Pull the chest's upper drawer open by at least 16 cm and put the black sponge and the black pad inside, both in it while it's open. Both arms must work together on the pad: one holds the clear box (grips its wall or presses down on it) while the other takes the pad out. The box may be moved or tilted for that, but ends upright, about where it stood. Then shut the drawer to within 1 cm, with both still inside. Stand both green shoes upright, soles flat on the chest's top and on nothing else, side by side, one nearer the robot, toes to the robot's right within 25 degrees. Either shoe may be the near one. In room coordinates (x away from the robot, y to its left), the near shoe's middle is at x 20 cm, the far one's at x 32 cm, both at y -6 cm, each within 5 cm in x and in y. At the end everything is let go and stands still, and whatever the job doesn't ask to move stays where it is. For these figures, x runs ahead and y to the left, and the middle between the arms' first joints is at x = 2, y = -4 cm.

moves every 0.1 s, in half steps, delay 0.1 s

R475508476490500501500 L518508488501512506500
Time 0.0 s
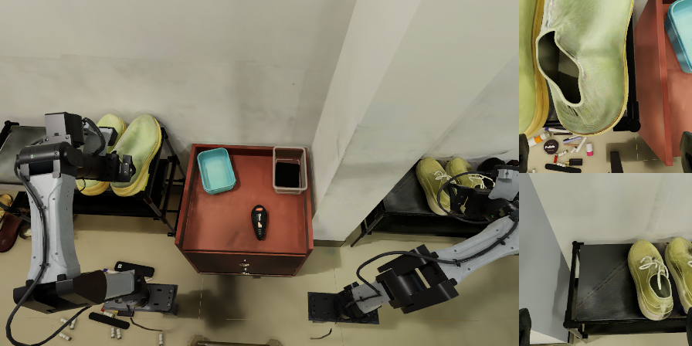C559 R644668339506554584600499493098 L409670349504588547600499495098

R450518452480500501500 L535514479502524512500
R412530421465498503500 L565524459507542521500
R382534394455498504500 L584518447516558529500
R359538387449496505500 L596518439521568535500
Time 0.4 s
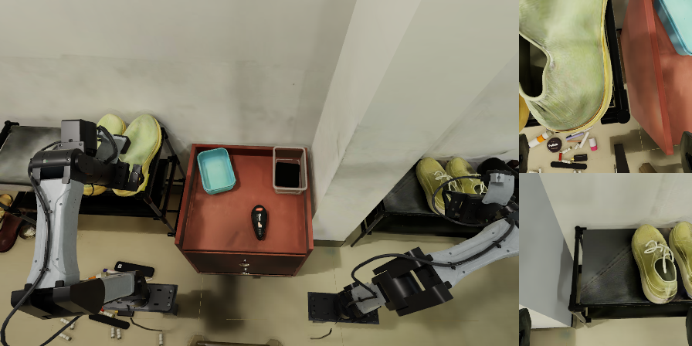C559 R637671331507563577600498493098 L418677343507590544597504476098

R346548391446496508500 L595520441525570538500
R335558408446496510500 L593524445523570540500
R331564423448496513500 L588528448523568540500
R326564449450496511500 L585528454523566540500
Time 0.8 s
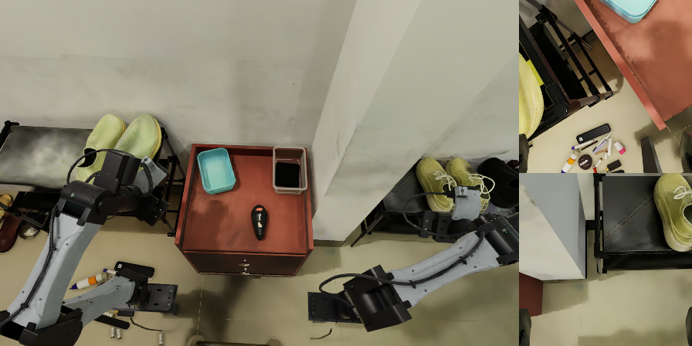C559 R615677319506579561600495496098 L437682330511588546575523438098

R332562460454502510500 L583532455523564538500
R341560467456510510500 L577536459523560538500
R355560469456518508500 L574542460523560538500
R367560473457526504500 L570550466521558539500
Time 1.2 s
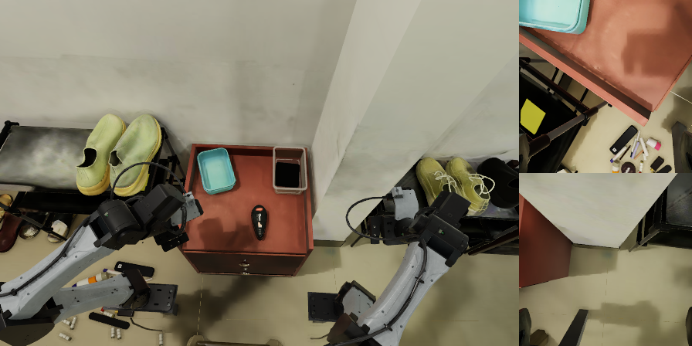C559 R584686317496589545599498512098 L453690320513587547537540416098

R376560474458534500500 L569560470518560543500
R385558481462540497500 L567564471516560543500
R392556491465544493500 L569566470514564542500
R396562509467542491500 L571566468514566542500
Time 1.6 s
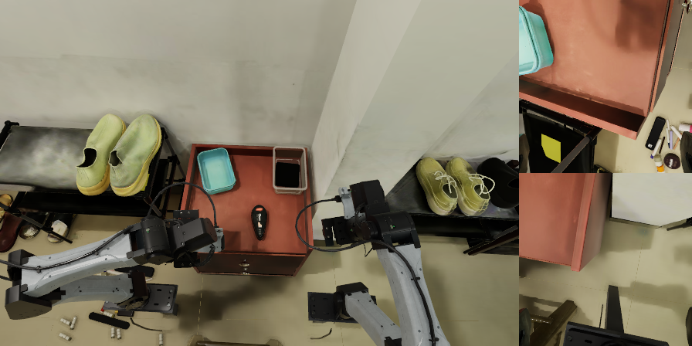C559 R557694315493596526599503515098 L464702312509588546496547412098

R391560527473536490500 L572568466514568542500
R390552551483530491500 L572570464512570544500
R383540570492522497500 L572570462512572544500
R378530590498516502500 L574570462510572544500
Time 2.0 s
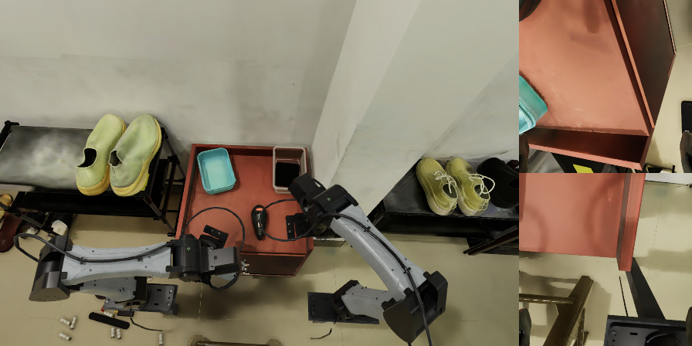C559 R538707319502600506600498506098 L476715305505589546454543422098

R377532595498510502500 L572572460510574546500
R376536591495506503500 L572574466510576546500
R377538585492502503500 L573572470508576544500
R396530566492500503500 L568578488508578540500
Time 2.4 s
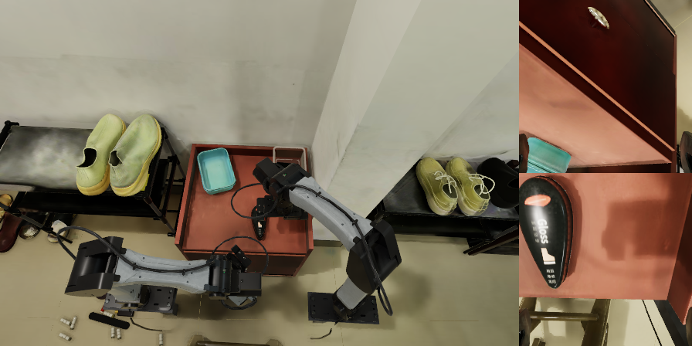C559 R519715336502600503600498503098 L485731298498589546420526446098

R416524551492500503500 L563588501507580537500
R455510520494500501500 L550596515505580535500
R480500501494500499500 L535606521505578537500
R495494489494502497500 L521590521505564533500
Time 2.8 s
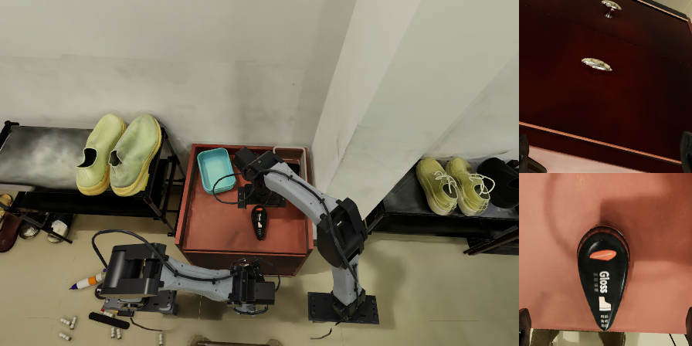C559 R508719344500600502600500504098 L493744298500589546404513475098

R497494490494502497500 L515572522506552527500
R500496488494500497500 L512538518506534517500
R500496488495500495500 L504518515505520511500
R500496488495500495500 L496506512505510509500
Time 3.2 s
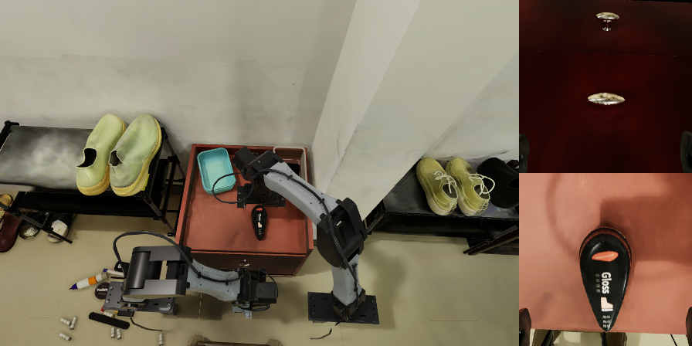C559 R508718344500600503600500503098 L496755299503588547400503500098

R500496488495500495500 L488504510505506509500
R500496488494500497500 L484504510505504511500
R502498488494500497500 L482506510505502511500
R504498486493500495500 L480506509505500511500
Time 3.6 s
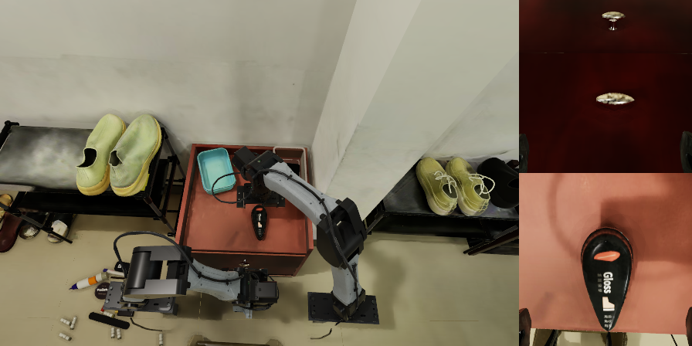C559 R508718344499600503600501504098 L497755299504588547400503502098

R504500486493500495500 L480506509505500509500
R504500486493500495500 L482504510505500509500
R506502487493500495500 L480506509505500511500
R506502487493500495500 L480504509505500511500
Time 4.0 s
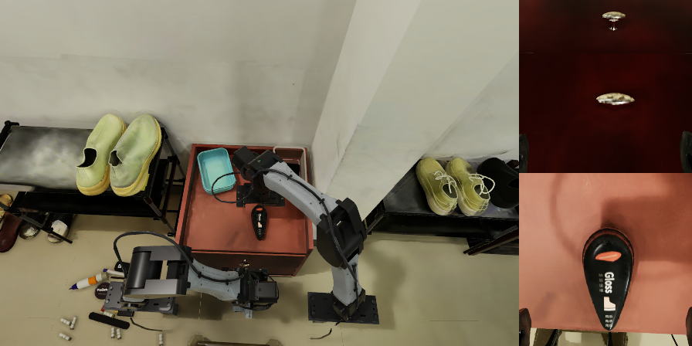C559 R507718344499600503600501504098 L497755299504588547400503502098

R506502487493500495500 L480504509505500511500
R506502487493500495500 L480504509505500511500
R506502487493500495500 L480504509505500511500
R506500487495500495500 L480504509505500511500
R503500490 L480506509505500511500
R503498494 L481506507503500508500
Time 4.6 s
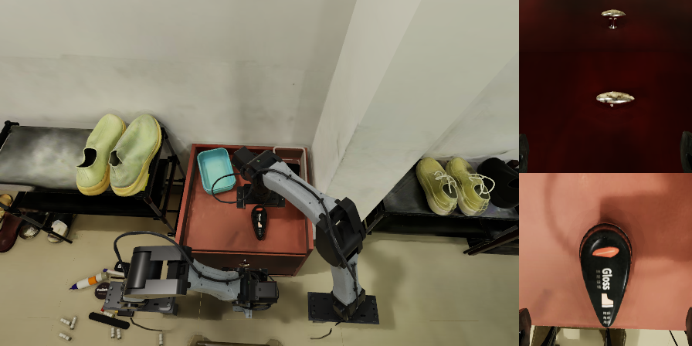C559 R508718343501600501600499504098 L497755300503588548400503502098

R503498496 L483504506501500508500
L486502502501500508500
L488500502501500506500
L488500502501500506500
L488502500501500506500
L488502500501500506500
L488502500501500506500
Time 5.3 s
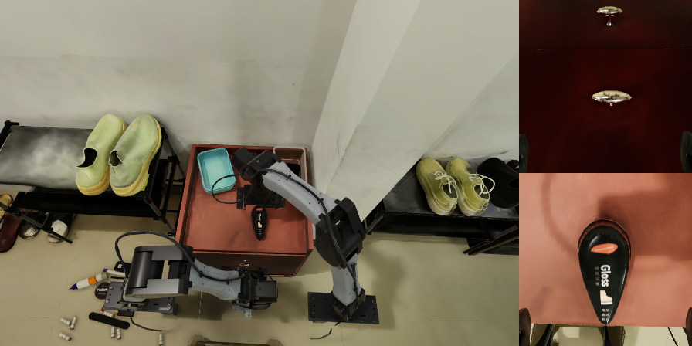C559 R508718342501600500600499504098 L496755301503588548400502502098

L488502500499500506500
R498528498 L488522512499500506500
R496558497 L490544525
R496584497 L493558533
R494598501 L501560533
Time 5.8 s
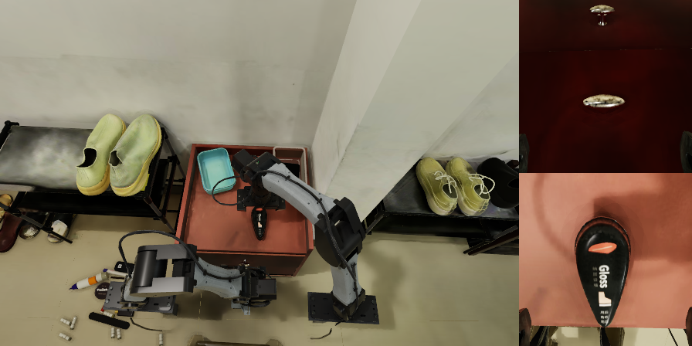C559 R509723340503600498600497504098 L493761304497587548400497501098

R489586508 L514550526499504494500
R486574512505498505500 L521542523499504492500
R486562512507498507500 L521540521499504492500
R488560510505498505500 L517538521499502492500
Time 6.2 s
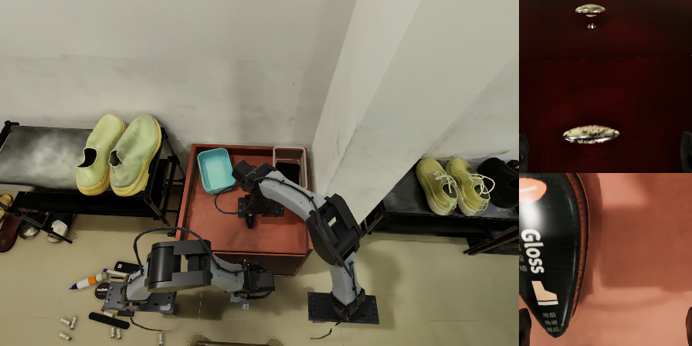C559 R509733341503600498600497504098 L493768308497587548400496501098

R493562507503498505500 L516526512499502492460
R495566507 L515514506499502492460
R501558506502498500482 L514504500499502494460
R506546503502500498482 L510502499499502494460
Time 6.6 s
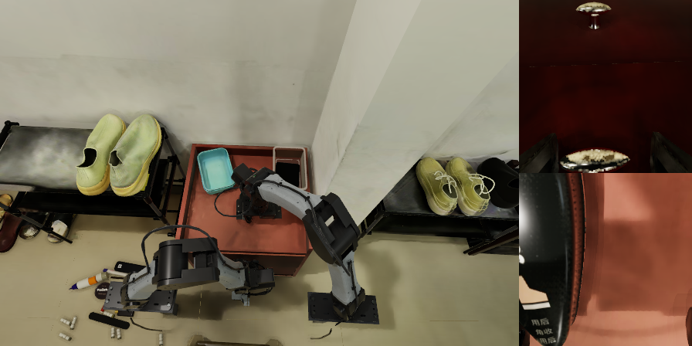C559 R507738341500600498600500504094 L494771310498587549400497501056

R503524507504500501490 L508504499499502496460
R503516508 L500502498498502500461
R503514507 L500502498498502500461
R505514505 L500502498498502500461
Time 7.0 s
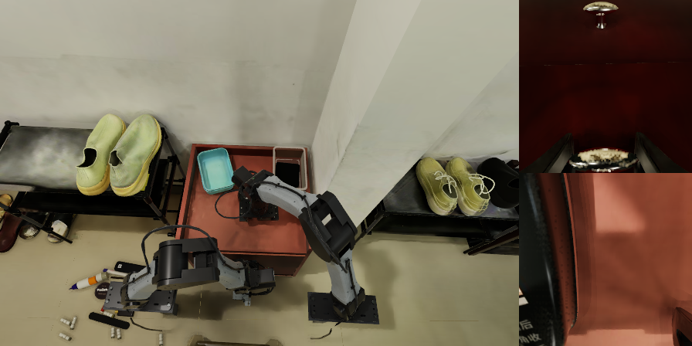C559 R507741341501600498600499504081 L495771310500587549400499502040

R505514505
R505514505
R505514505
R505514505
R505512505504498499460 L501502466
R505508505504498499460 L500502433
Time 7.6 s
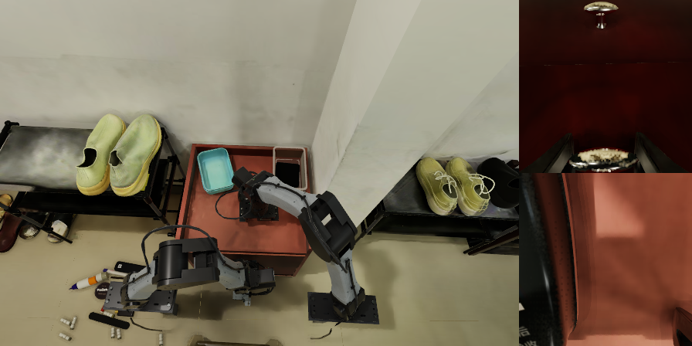C559 R507742341501600498600500504072 L495771310500587549400499502040

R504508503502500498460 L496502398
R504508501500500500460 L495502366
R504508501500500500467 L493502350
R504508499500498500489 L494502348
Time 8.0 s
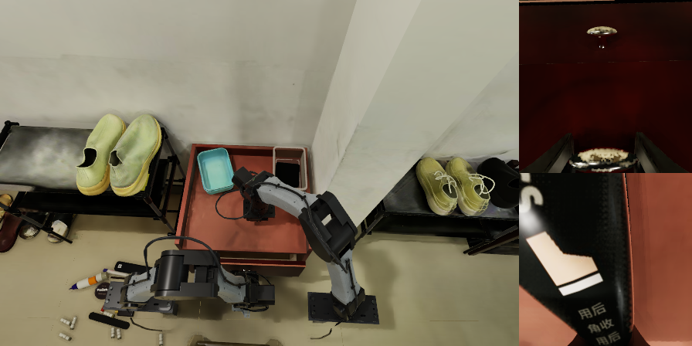C559 R507742341501600500600499504000 L495771296500586551400499502040

R504476499 L495502352
R504444499 L495502352494498501490
R504408499 L495502352494498501490
R504374499502496500500 L495502352494498501490
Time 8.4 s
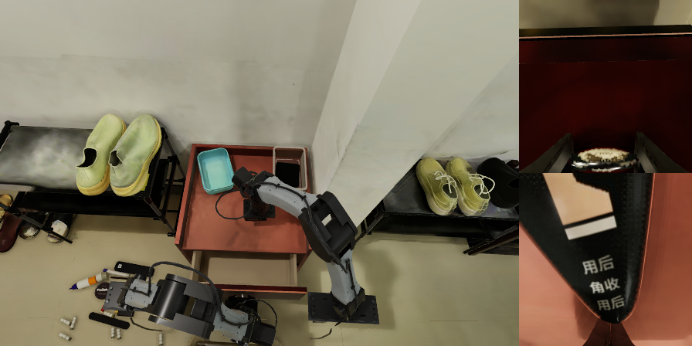C559 R507740341502600499600498504000 L494771276501586552400499503040

R513368482505482505500 L495502364492498501490
R526374459507470505500 L495502378492498501490
R542412433507452505500 L498502415492498501490
R546454418507438505500 L498502445492498501490
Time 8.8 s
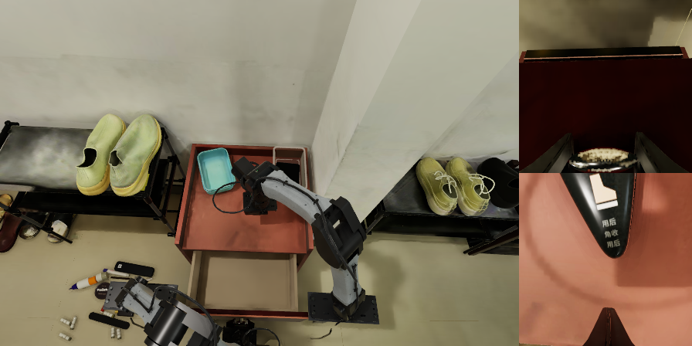C559 R508724340497600504599503513000 L494771261501585553400499503040

R551488410507428505500 L499502462490498501536
R537496423512424512500 L501502466490498501536
R524490435518422519500 L499466464490494499532
R517486440519422523500 L498428459491490495500
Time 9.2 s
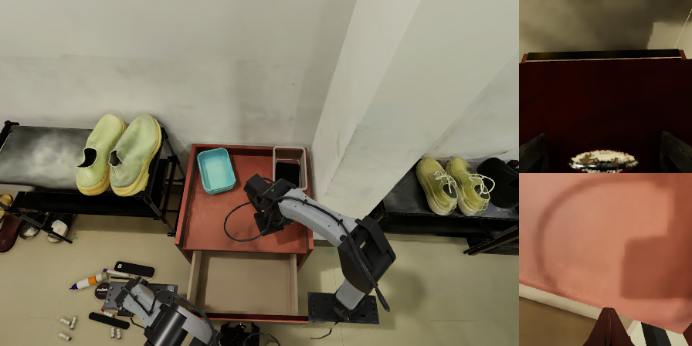C559 R519725324498600503590501544000 L494771260501585553400499502074

R513488439519422525500 L494376457491482491500
R515492438517422525500 L490326456490476486500
R513494435517420525500 L487304480489462476486
R513494435517420525500 L481306503489450464486
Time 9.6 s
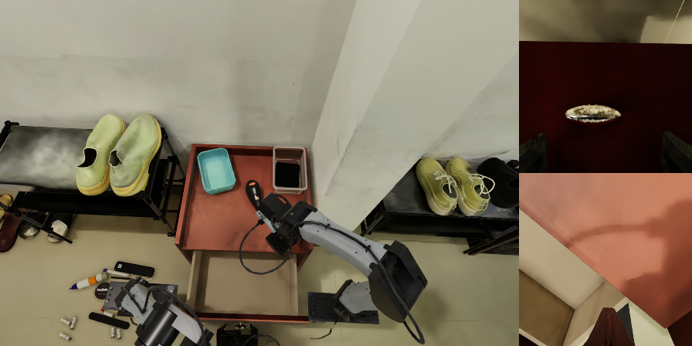C559 R524726314490599505572504570000 L492760259499584553400502496072

R512494433517420525500 L464342539492438458491
R514496431517420523500 L446380569496428461500
R514496431515422522500 L432408595499422465500
R514496433515424522500 L433414603501420464500
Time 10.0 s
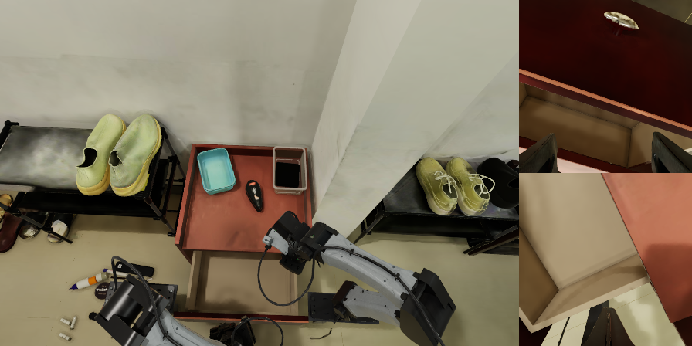C559 R530728301480598506538503593000 L489736265504587549410525464062

R510496445511436520500 L439410598502422458500
R507496451508446515500 L444408597503422454500
R503496466503464510500 L444408597503424454500
R499496476501476506500 L442412597505424454500
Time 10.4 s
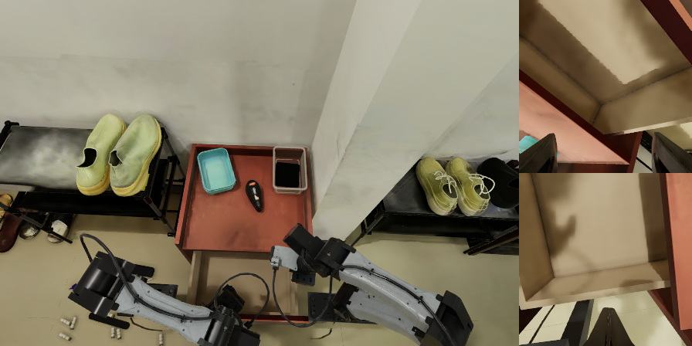C559 R532728295471596506513498599000 L481723281503586550438541433062

R498496484499484506500 L448418598505424454500
R498496486497488506500 L455424601507426454500
R498496486497492506500 L472438607507428452479
R498494488497494506500 L490448610509430451479
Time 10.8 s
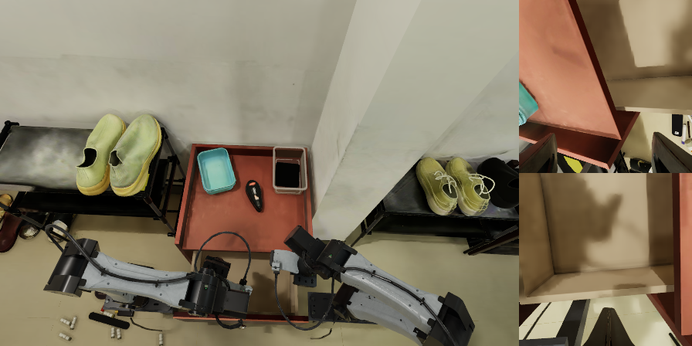C559 R532728294471596505510498600000 L476713296502585553473551418057

R500494488497494504500 L518460614510432447488
R500494488497494504500 L546466618513434439500
R500494488497494504500 L573466624516436432500
R500494488497494504500 L591466628518438428500
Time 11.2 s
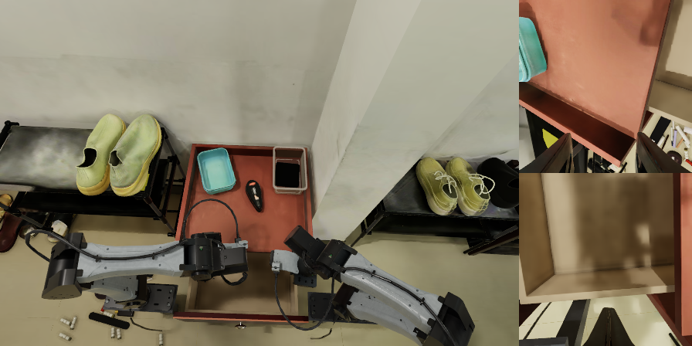C559 R532728294471596505509498600000 L473710316495582556518556419042

R500494488497494506500 L602466634521438424500
R497494490499494506500 L604462636523436423500
R497496492 L603458638525436423500
R499498494 L603456640526434421500
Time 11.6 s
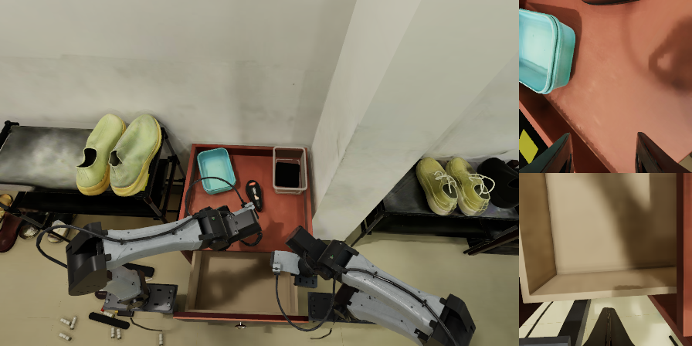C559 R532727294469595504508498600000 L483711336496579561556552435042

R499500494 L606460634528436419500
R499500494 L609464629528436419500
R499500494 L623474613530440415500
R499500494 L633478604533440412500
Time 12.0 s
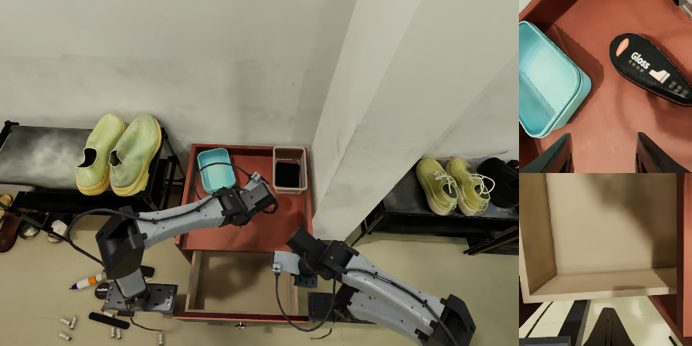C559 R532728294470595504508498600000 L496713354498574567584538462042

R499498494 L633482588535446414500
R499498496 L632482580535448414500
R501500496 L612472563533458424500
L596464552530466434500
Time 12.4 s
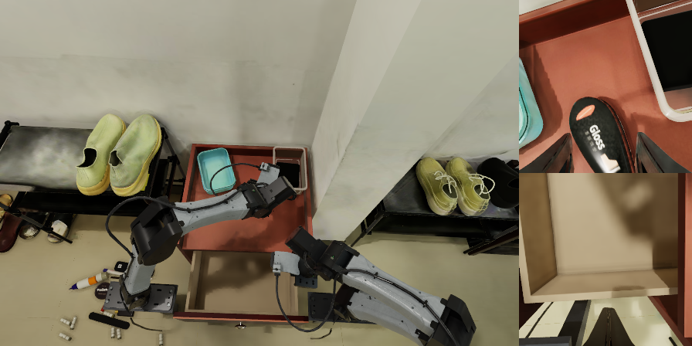C559 R532727293469595504507498600000 L510719366500566575598514488042

L570456532524478449500
L558450520520486460500
L545452511516492470500
L541456508514496474500
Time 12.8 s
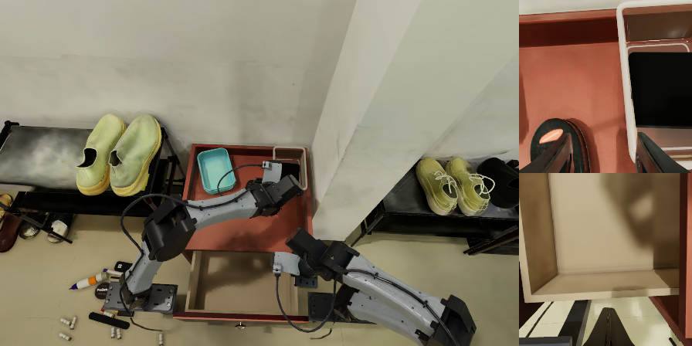C559 R532728293469595503507499600000 L514718369501562579600503497042

L540462506513498478500
L538462505511498479500
L538464505511498479500
L536464503511498481500
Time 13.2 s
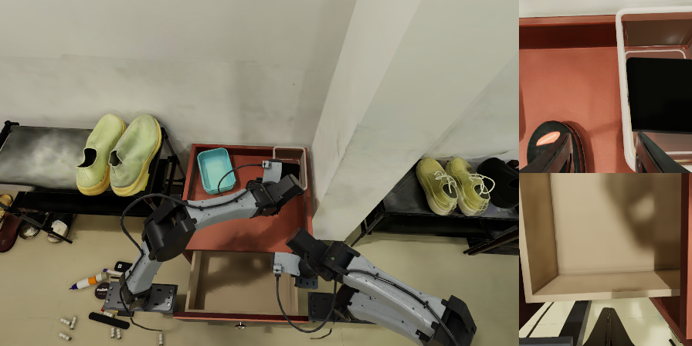C559 R532728293468595503506499600000 L515718369501561579600501498042

L536464503511500481500
L536464503511500481500
L536464503511500481500
L536464503511500481500
L536464503511500481500
L536464503511500481500
L534466505510500483500
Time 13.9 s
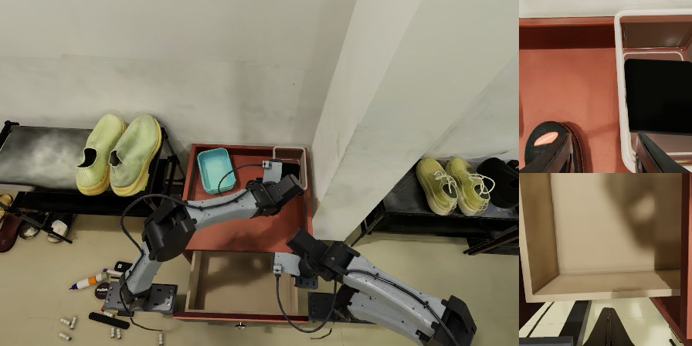C559 R532728293468595503506499600000 L516717369502560580600499498042

L523474505508500487500
L511488506505498493500
L503496505
L502498502
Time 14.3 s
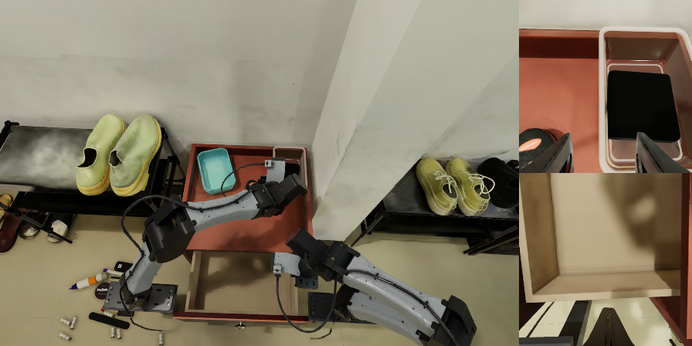C559 R532728293468595503506499600000 L519714369506557582600494497042

L502498502
L504498503
L504498503
hold
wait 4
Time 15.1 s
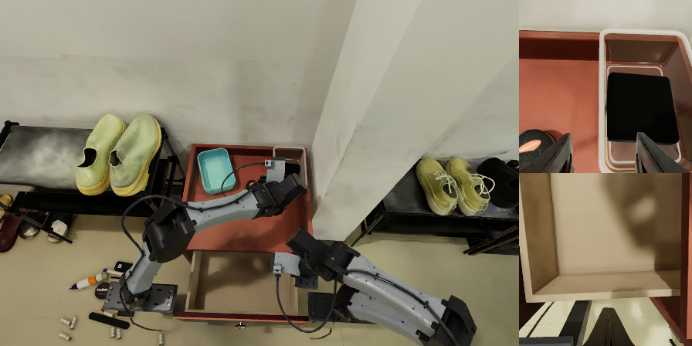C559 R532728293468595503506499600000 L519713370506557582600493498042

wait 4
R500498500500500500540 L469486493498500502500
R500500500500500500540 L437472489495502503500
R501486520498512498540 L387460482493502507500
R502474543498524498540 L354440477493504505500
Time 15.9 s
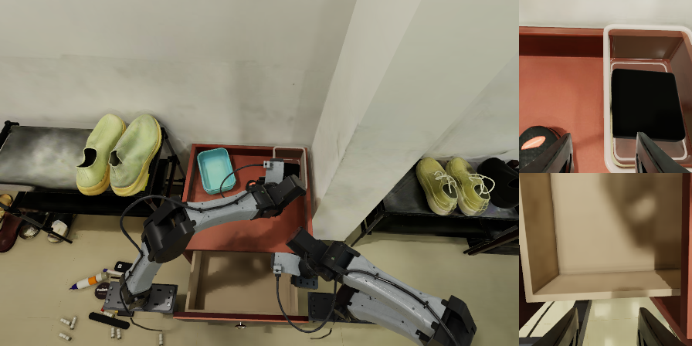C559 R532728293469595503507499600046 L514715367504559581600497498042

R503450577497544495534 L335434484494502501500
R497430605498556498515 L330446488496504501500
R487426621498564498500 L335470484493508503500
R484436625499568496500 L339486481491510505500
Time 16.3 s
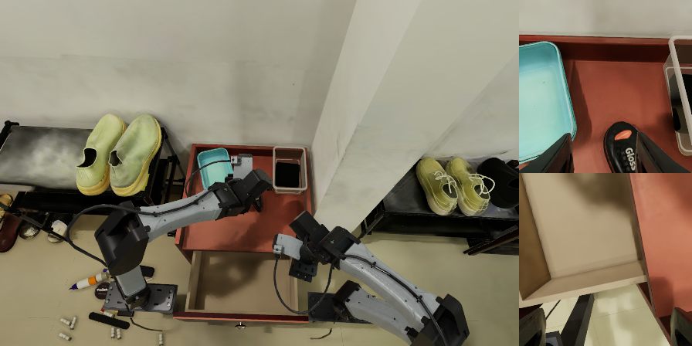C559 R532720306472596507531502595079 L487706366500559580600498501042

R470452627499570492500 L345488480491512505500
R461464632499572492500 L352484479492512503500
R448476636499574490500 L378488478492514503500
R442482639501576490500 L404494478492516503500
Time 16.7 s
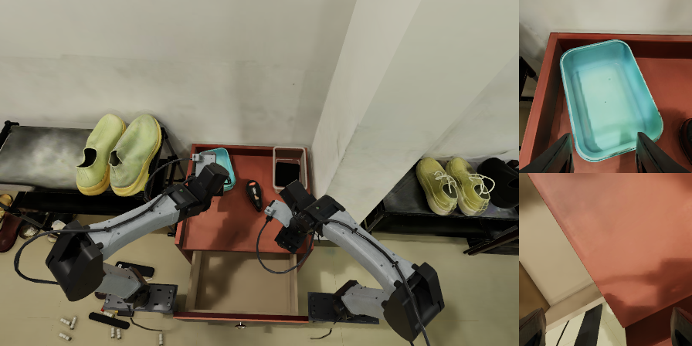C559 R525715324478597510558505581079 L461702365498561579600499503042

R437486642503578490500 L449506476492518503500
R436488638503578490500 L477516476491516505500
R436490634501578490500 L493518477492514503500
R437492628501576490500 L495516479494512501500
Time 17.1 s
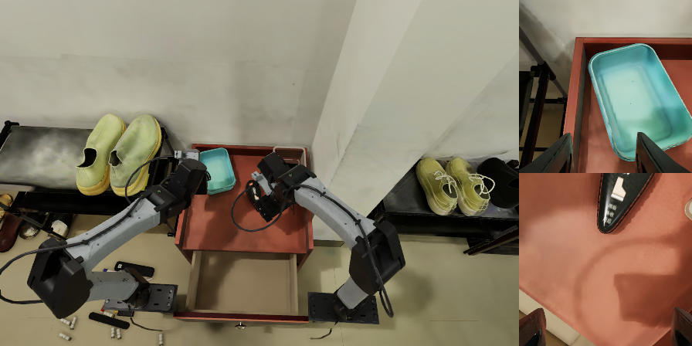C559 R515713343484598515580504559079 L455701365499562579600500501042

R445504613499566490500 L493516479494510501500
R456518597500558488500 L493516479494508501500
R474538571498542488500 L493512481494508499500
R484550556500528488500 L493512481494508499500
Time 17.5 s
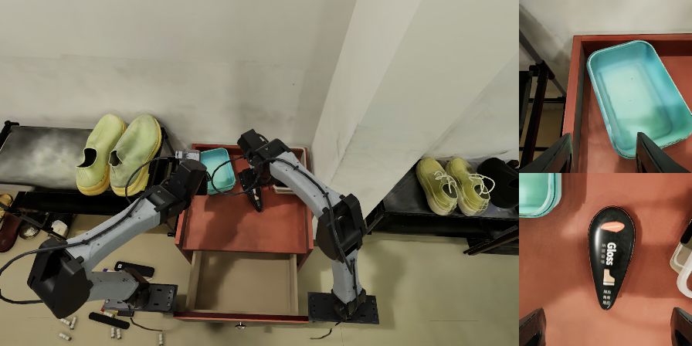C559 R503714363490598518595504531079 L455701365500562578600501499042

R497540532500516488500 L493512481494508499500
R503524525503512490500 L493512481494508499500
R503508521505508493500 L491512480494506499500
R503504521507508493500 L492508485496504499500
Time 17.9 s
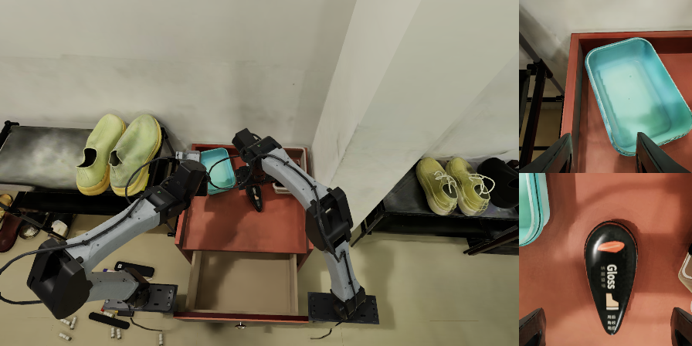C559 R503719365492599515596503527079 L456702364501563577600501497042

R503504519507506493500 L490506486
R503504519505506493500 L490506486
R503504519505506493500 L490506486
R503504519505506493500 L490506486
R503508519505506493500 L490506486
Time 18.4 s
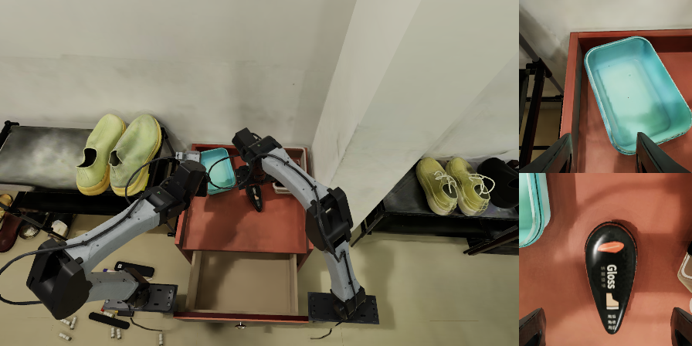C559 R502718365492598516596503527079 L455702363502563577600501497042

R503508519505506493500 L492506489
R503508519505506493500 L495506493
R503508519505506493500 L497508495
R503508519505506493500 L499508496
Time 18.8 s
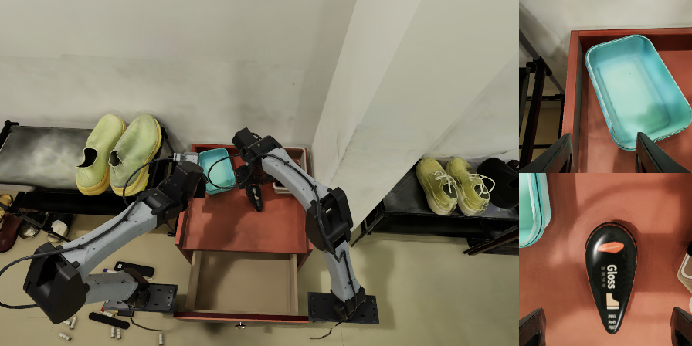C559 R503718365492598516596503527079 L455702363503563577600500496042

R503508519505506493500 L497508495
R504510515505504493500 L497508495
R505508509503504494500 L497506495
R503504505 L497506495
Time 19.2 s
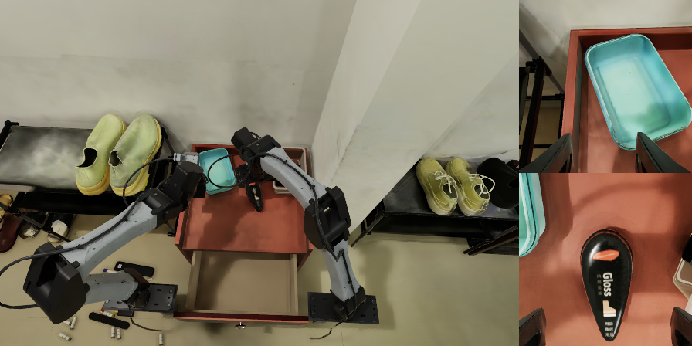C559 R503719367495598518597500525079 L455702363503563577600500496042

L496506497
L498506498
L498506498
L498506498
L498506498
L498506498
L498506498
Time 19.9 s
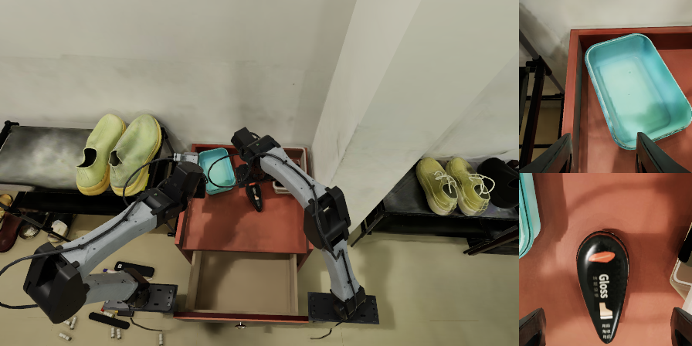C559 R503719367496598518597499524079 L455702363503564577600500496042

L498504498
L498504498
hold
hold
hold
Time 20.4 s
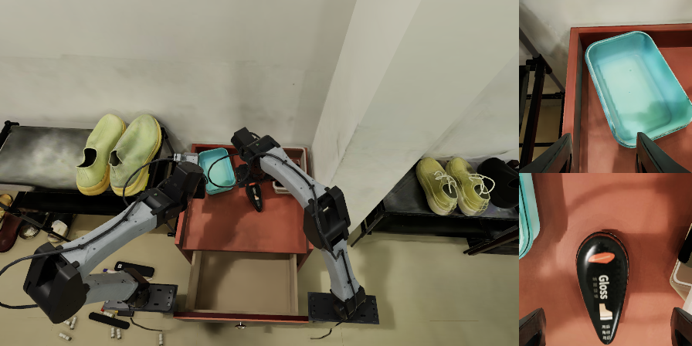C559 R503719367496598518597499524079 L455703362503564577600501496042

R496528501494496499500
R494554501490494497500
R494576501486492496500
R493582503486490498500
R492568503490490503500
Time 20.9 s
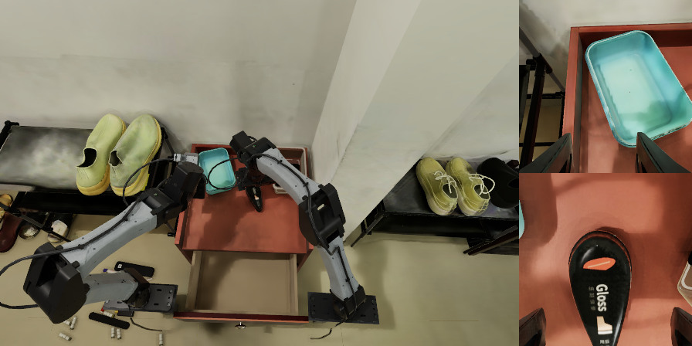C559 R504727367500599513597497524079 L454703362503564577600501496042

R491556505495492505500
R489550505497492508500
R492554503497494506500
R493558503495494505500
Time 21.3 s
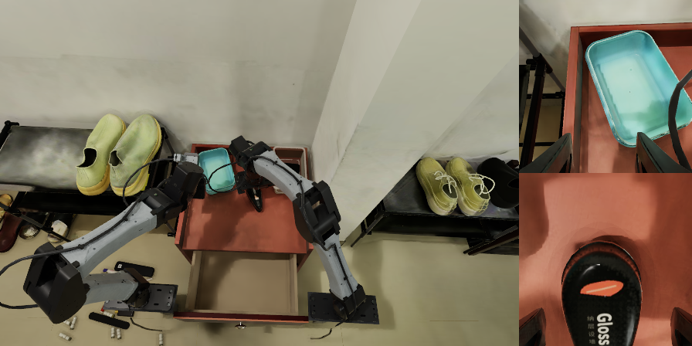C559 R503735368501599512596496527079 L454703362502564577600501496042

R496562501495496505500
R496548497495496505500
R497532495495496507500
R496520497495496507500
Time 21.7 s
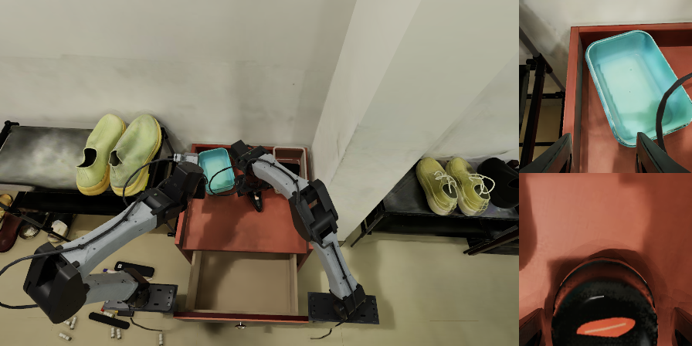C559 R502740368501599511596496527079 L454703362502564577600501496042

R497516495495496505500
R499516494495496505500
R499516494495496505500
R499516494495496505500
R499516494495496505500
R499518494495496505500
R499518492495496505500
R499518492493496505500
